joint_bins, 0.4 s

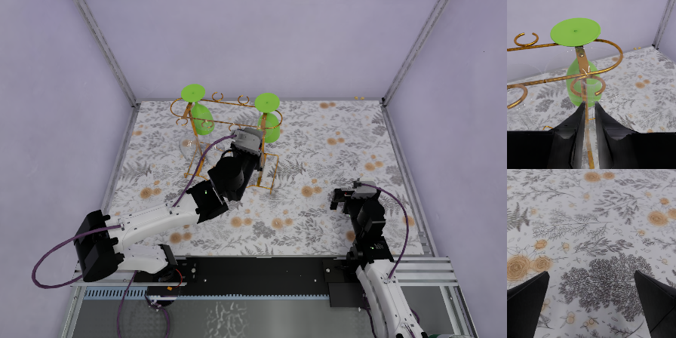R joints 3 15 0 2 3 -2, 246 -302 92, 97 -1 -23, 0 -100 5, 90. L joints -60 73 55 23 -38 3, 294 8 320, 93 -37 6, -36 -93 -2, 9. Camera -167 20 941, 51 0 -86, 0 -100 0

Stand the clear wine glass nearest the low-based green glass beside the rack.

128 128 128 128 128 128 254 124 121 124 125 127 129 0
